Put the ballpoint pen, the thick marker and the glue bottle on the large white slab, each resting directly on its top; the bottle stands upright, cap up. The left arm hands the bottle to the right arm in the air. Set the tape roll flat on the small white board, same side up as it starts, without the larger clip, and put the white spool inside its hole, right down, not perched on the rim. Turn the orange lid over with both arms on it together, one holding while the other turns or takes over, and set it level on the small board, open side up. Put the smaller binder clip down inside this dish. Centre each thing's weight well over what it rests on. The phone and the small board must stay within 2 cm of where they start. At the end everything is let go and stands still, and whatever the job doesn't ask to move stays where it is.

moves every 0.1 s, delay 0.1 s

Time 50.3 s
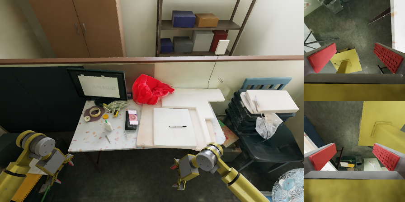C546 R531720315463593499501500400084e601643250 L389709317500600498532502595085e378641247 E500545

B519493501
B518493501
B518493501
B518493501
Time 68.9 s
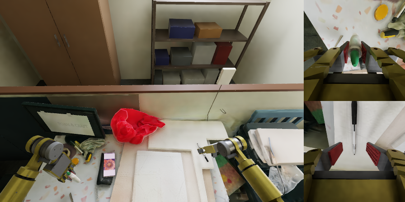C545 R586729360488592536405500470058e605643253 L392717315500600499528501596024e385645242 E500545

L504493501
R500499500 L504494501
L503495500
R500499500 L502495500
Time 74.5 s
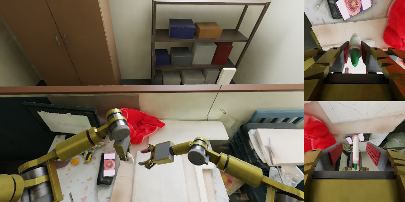C545 R485701333426566512484500401058e609635275 L468701335503600498518502598024e406626292 E500545

L503498504501498503500e504490510
L501499502e502496503
hold
hold
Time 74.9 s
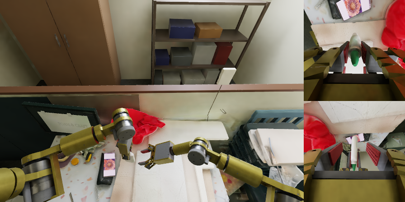C545 R485701333426566512484500401058e608635275 L469700336500600499515501599024e408622296 E500545

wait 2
R495502501
R489503502
R487503503e477507491 Le509508490
R486503502499501500500e475508489 Le511509488
R485503501 L502501498
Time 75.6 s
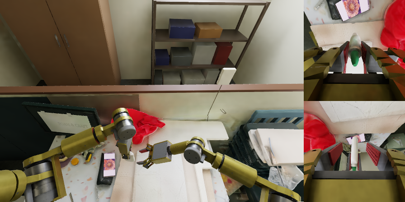C545 R483703335427567512484501401058e603636274 L469700337499600499515501599024e409623294 E500545

R486504502
R487504502
R487505502e482500498 Le509506491
R488506502e482500497 Le508506492
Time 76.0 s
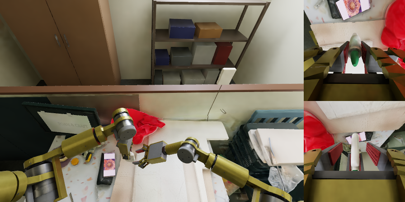C545 R477705336427567512483499401058e597636273 L470700337500600499515501599024e410624294 E500545

R488506502
R489508501
R490509501
R492506501
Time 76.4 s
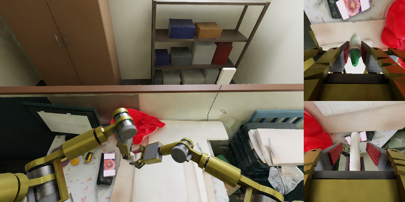C545 R472709336427567512484499401058e591635274 L470700337500600499515501599024e411625292 E500545

R494503501
R497501500500500500495
R499500500500500500495
R500500500500500500492
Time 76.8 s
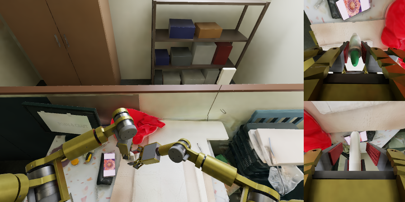C545 R470710336427567512484499401056e588635274 L470700336500600499515501599024e411625292 E500545

R500500500500500500492
R500500500500500500492
R500500500500500500492
R500500500500500500492
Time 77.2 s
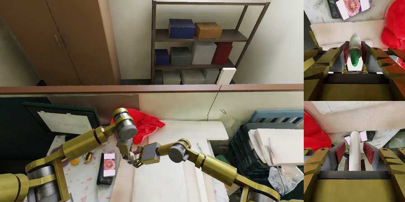C545 R470710336427567512484499401044e588635274 L470700337500600499515501599024e411625292 E500545

R500500500500500500492
R500500500500500500492
R500500500500500500492
R500500500500500500492
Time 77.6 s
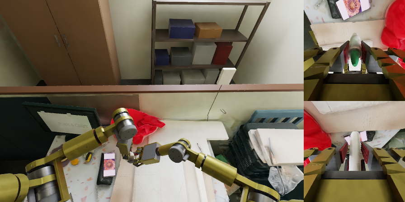C545 R470710336427567512484499401031e588635274 L470700337500600499515501599024e411625292 E500545

R500500500500500500492
R500500500500500500492
R500500500500500500492
R500500500500500500495
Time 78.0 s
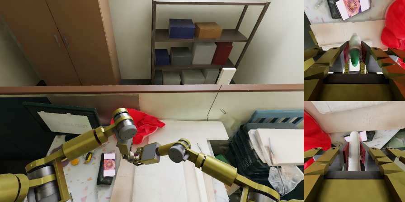C545 R470710336427567512484499401024e588635274 L470700337500600499515501599024e411625292 E500545

R500500500500500500495
R500500500500500500506
hold
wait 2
L500500500500500500540
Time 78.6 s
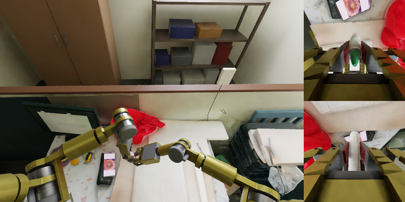C545 R470710336427567512484499401024e588635274 L470700337500600499515501599024e411625292 E500545

L500500500500500500540
L500500500500500500530
L500500500500500500510
hold
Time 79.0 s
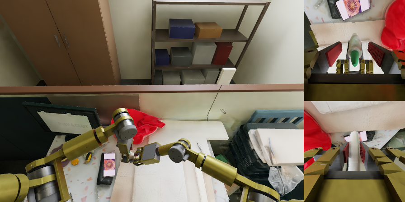C545 R470710336427567512484499401024e588635274 L470700337500600499515501599063e411625292 E500545

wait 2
L500494500
L500488500
L501486500
L501486500
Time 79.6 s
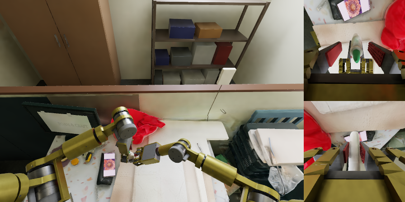C545 R470710336427567512484499401024e588635274 L469697336499600499516501599063e412625292 E500545

L500486501
L500492501
L501492501
L500488500
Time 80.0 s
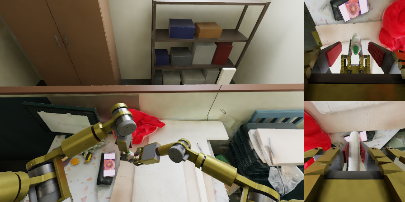C545 R470710336427567512484499401024e588635274 L469692336499600499516501599063e412624293 E500545

L501487500
L501488501
L500489501
L500491500
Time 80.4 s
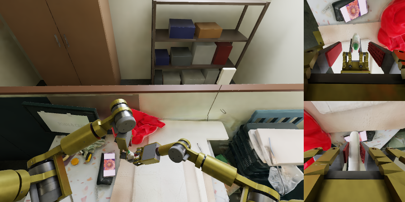C545 R470710336427567512484499401024e589635274 L469687336499600499516501599063e413622294 E500545

R510485498 L501485500
R520470497 L501479501
R513482499 L501487501
R503497500 L500497501
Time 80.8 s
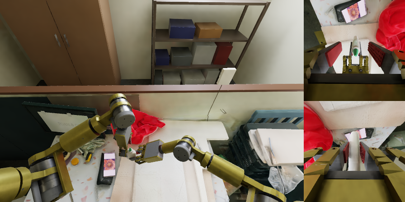C545 R474702336426567512484500401024e593636273 L470681336499600499516501599063e414621296 E500545

hold
hold
R509505507499502500500e504500500
R535517526498507500500e514501498
R569530549497514500500e527502496
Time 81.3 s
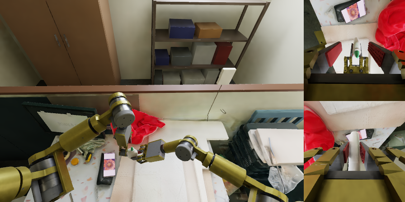C545 R478703339427567513481498402024e596636273 L470680337499600499516501599063e414620296 E500545

R600537565497521500500e537502494
R624537572499524499500e542500491
R636530569501525499500e542498490
R632520559502524499500e538496490
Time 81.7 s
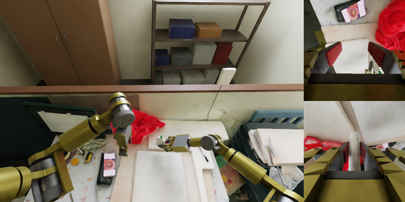C545 R523718366434567534452496412024e610636270 L470680337499600499516501599063e414620296 E500545

R611512543502520498500e530496492
R569505525502512498500e518497495
R526502509501504499500e507499498
R504500501
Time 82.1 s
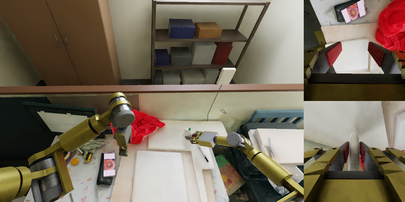C545 R564723381446567550432500427024e622635267 L470680337499600499516501599063e414620296 E500545

hold
hold
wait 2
L494508502499498500500e495503499
L475531507496490499500e480510494
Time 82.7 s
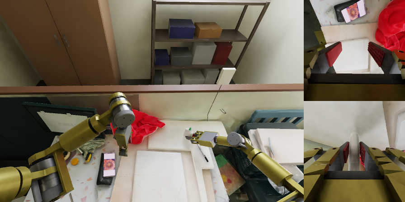C545 R564722381446567551431500427024e622635266 L470681337500600499515501599063e412621296 E500545

L447557512494480498500e460518487
L418575515494472498500e444522479
L392583514495467499500e435520472
L371580510498466502500e432514468
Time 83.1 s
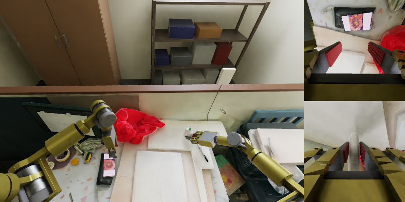C545 R564722381446567551431500427024e622635266 L444706343505600493482508598063e395627290 E500545

L359568505501467504500e435507466
L364551500503471506500e444501469
L387532496503478506500e458497475
L428515495502487504500e475497485
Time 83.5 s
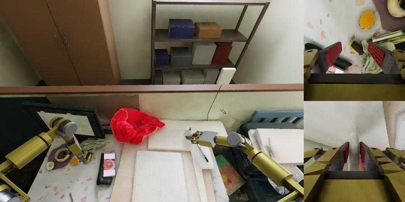C545 R564722381446567551431500427024e622635267 L387732347502600497439503579063e370630277 E500545

L472505497501495502500e490499494
L495501499
hold
hold
